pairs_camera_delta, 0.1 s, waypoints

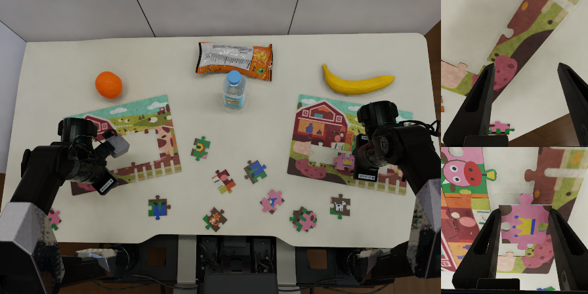R 343 39 797, 5 19 98, -16 97 -18, 44. L -289 74 800, 6 19 98, 72 68 -17, 59. Camera 849, -5 -19 -98

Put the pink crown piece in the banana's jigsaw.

R: position x=+18 y=-5 z=+0 rotation rx=+0.2 ry=-0.2 rz=-1.6 grip=-6 | L: position x=+0 y=+0 z=+1 rotation rx=-0.1 ry=+0.0 rz=+0.0 grip=-1
